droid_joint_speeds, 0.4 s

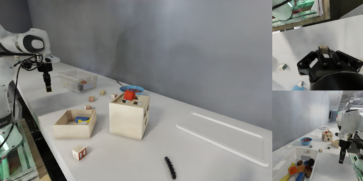R joints 33 -32 8 -167 5 136 46, 248 202 76, 0 0 -100, 17 98 0, 30. Camera 59 -748 357, 68 66 -32, 70 -71 4

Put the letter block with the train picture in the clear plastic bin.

[-0.02, 0.21, 0.00, 0.29, -0.04, -0.08, -0.01, 1.00]
